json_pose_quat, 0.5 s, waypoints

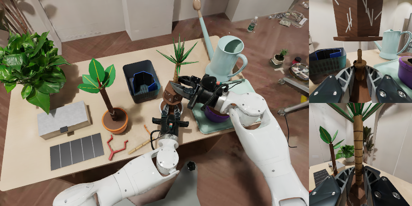R 477 -156 263, 66 75 -9, 75 -66 -1, 17. L 482 -154 93, 94 -33 -10, -33 -94 0, 20. Camera 104 0 817, 48 -10 -87, -20 -98 0
{"right": {"position": [0.477, -0.156, 0.263], "rotation": [0.281, -0.672, -0.303, -0.614], "gripper": 0.017}, "left": {"position": [0.482, -0.154, 0.093], "rotation": [0.115, 0.730, -0.125, 0.662], "gripper": 0.020}}

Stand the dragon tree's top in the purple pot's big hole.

{"right": {"position": [0.479, -0.156, 0.268], "rotation": [0.276, -0.671, -0.305, -0.617], "gripper": 0.000}, "left": {"position": [0.481, -0.154, 0.092], "rotation": [0.118, 0.727, -0.129, 0.664], "gripper": 0.000}}
